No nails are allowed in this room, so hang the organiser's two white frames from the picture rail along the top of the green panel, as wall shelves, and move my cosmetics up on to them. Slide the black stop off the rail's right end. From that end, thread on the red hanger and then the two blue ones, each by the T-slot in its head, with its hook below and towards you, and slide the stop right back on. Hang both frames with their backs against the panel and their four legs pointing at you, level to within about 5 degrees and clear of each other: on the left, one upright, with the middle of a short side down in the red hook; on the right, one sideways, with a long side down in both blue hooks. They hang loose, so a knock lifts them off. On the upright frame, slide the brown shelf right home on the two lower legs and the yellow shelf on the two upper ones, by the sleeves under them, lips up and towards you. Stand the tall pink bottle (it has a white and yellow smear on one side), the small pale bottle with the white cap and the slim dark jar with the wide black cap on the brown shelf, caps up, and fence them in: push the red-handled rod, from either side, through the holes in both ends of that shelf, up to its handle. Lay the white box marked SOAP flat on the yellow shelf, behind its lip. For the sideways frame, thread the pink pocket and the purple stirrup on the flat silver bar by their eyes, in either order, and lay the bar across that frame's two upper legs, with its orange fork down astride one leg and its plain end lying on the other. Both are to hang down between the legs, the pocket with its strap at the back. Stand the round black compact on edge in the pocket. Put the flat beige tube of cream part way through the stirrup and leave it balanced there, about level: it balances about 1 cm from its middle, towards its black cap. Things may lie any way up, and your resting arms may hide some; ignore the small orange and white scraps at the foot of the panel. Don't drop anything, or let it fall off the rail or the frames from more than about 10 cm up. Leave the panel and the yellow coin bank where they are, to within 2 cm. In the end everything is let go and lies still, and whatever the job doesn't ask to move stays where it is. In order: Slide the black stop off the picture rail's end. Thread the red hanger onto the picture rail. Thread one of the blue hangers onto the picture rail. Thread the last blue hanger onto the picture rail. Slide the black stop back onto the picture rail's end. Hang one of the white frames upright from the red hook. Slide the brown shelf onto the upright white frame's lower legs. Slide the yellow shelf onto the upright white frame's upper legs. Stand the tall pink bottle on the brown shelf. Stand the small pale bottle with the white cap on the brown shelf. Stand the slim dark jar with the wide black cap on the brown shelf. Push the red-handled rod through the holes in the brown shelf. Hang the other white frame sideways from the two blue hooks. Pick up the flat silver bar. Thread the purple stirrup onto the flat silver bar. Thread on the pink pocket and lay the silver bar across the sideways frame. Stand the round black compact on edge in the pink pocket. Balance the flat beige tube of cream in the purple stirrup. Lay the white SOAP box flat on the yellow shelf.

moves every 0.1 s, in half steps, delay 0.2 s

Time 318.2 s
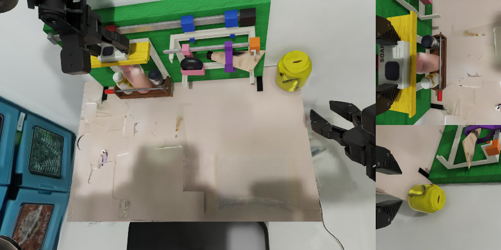C568 R551669314470560574592499539047e580562218 L419637354500596527400499503063e372542287

R499494504 L503494496498500500528
R499496504 L501486494498500500513
R498496502 L501470492500498498500
L502458486497498494500
L497464474490492483500
